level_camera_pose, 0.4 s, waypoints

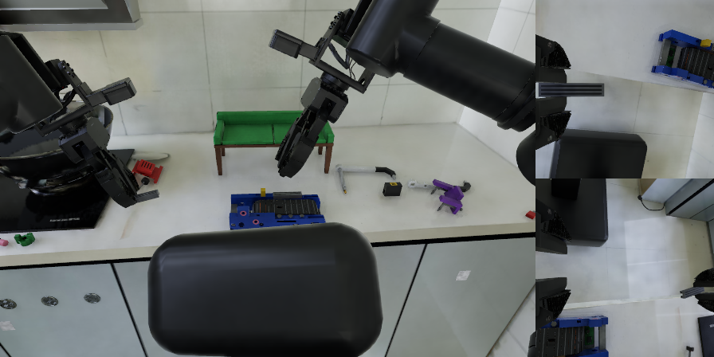R 29 319 521, -48 86 -18, -8 17 98, 28. L -274 397 536, 40 92 -1, 23 -11 -97, 16. Camera 562, 0 55 83, 100 0 0
R507580380452586482492517598028 L432599384540592499523489403016

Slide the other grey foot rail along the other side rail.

R507580380451585481492517598028 L444596382542591498520488403000
